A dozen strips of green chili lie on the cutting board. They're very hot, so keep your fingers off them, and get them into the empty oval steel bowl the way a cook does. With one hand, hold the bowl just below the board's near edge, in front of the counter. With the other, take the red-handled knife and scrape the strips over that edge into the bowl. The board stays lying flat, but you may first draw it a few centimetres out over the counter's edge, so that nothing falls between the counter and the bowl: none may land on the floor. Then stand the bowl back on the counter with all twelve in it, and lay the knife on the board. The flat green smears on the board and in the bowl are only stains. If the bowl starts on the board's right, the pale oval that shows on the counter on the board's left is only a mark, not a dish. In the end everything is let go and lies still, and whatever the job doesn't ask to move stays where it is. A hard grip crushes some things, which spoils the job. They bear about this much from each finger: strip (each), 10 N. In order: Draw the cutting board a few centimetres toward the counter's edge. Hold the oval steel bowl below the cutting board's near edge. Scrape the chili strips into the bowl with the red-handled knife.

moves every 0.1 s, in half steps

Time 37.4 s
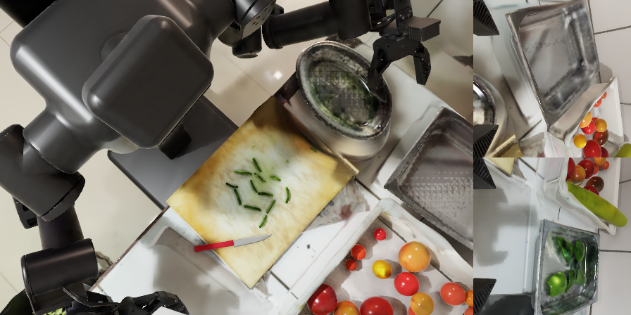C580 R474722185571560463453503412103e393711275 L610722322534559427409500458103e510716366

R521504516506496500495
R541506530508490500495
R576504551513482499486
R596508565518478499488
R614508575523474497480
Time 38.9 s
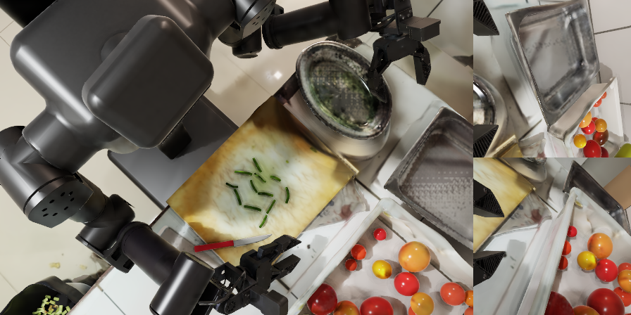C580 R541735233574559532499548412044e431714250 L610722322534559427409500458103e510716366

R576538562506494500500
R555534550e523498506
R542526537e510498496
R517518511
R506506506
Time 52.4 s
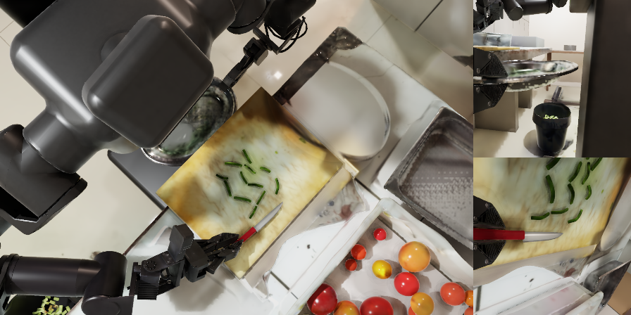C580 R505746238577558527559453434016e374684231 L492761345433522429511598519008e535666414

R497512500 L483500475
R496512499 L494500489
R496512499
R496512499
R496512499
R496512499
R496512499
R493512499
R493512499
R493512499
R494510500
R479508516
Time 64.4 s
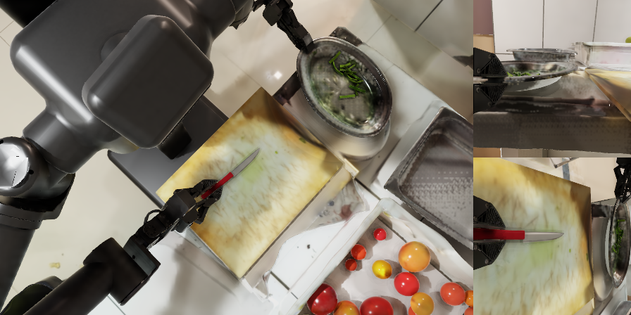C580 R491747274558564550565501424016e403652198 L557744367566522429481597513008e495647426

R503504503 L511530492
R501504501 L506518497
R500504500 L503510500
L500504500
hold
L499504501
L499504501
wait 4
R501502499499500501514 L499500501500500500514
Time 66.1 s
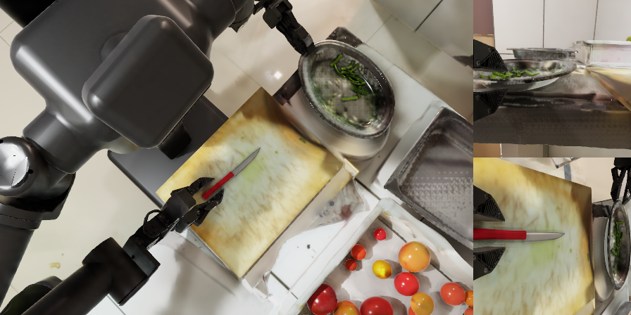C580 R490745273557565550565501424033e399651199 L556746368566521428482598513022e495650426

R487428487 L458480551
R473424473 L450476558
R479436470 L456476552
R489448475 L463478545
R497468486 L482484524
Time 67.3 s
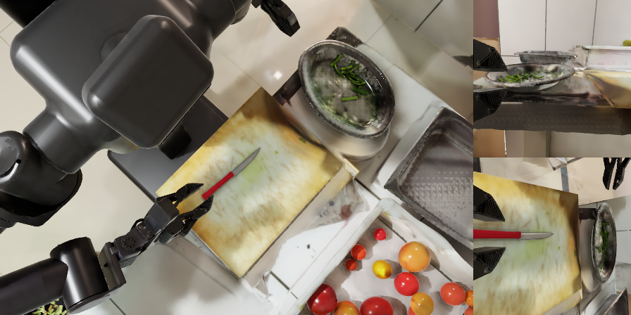C580 R484730268558564550565501424033e374649213 L545741380567522429482598513022e491642426

hold
hold
hold
hold
hold
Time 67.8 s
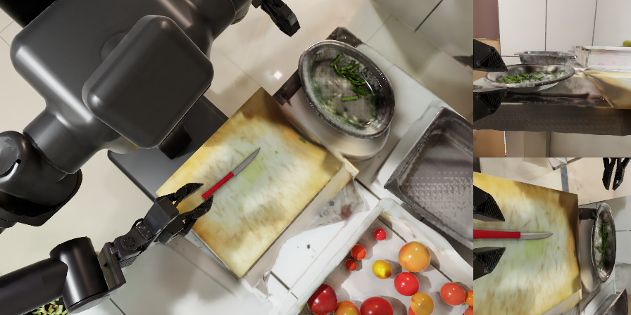C580 R484730268558564550565500424033e374649213 L545740380567521429482598513022e491642426

hold
hold
hold
hold
hold
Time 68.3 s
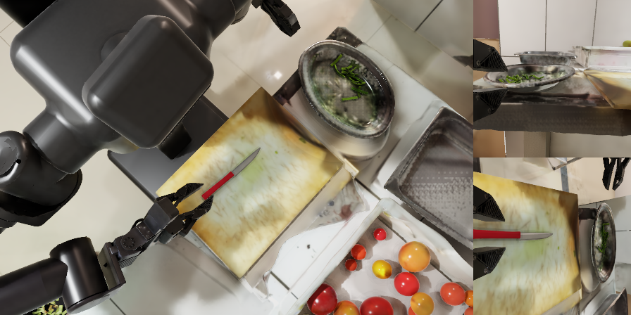C580 R484730268558564550565500424033e374649213 L545740380567521429482598513022e491642426

hold
hold
hold
hold
hold
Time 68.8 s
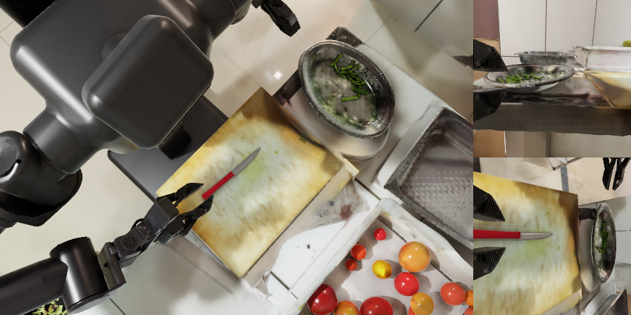C580 R484730268558564550565500424033e374649213 L545740380567521429482598513022e491642426

done
